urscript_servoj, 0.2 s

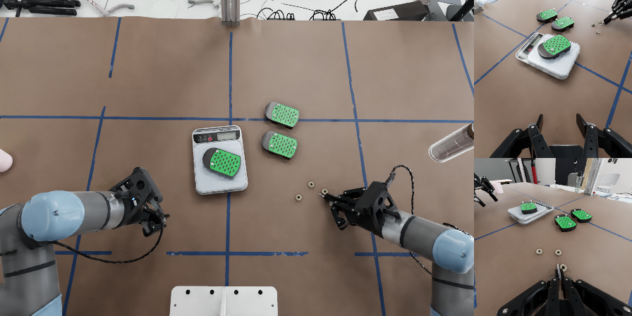R joints 14 -93 92 -7 75 30, 346 -286 17, 47 52 -71, 75 -67 0, 7. L joints -18 -102 -109 -124 -92 -24, 319 175 55, 21 -31 -93, -82 -57 0, 71. Camera 192 -21 786, 33 -1 -94, 0 -100 1
servoj([0.2485, -1.6217, 1.6104, -0.1290, 1.3035, 0.5294]) # right
rq_move(236) # right
servoj([-0.3161, -1.7797, -1.9009, -2.1612, -1.6081, -0.4266]) # left
rq_move(48) # left

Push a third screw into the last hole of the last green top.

servoj([0.2494, -1.6290, 1.6364, -0.1604, 1.3029, 0.5405]) # right
rq_move(255) # right
